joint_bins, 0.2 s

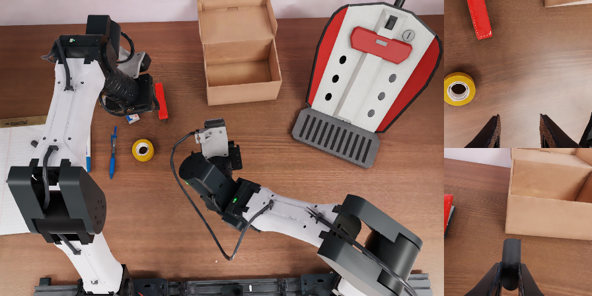R joints 56 101 51 13 48 22, 340 33 139, 92 3 -40, 8 -99 10, 13. L joints -3 113 106 -78 20 -3, 391 175 179, 6 -35 -93, -2 -94 35, 29. Camera 18 25 913, 35 -1 -94, -3 -100 0

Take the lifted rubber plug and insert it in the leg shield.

121 121 120 125 128 133 0 140 125 124 125 119 148 76
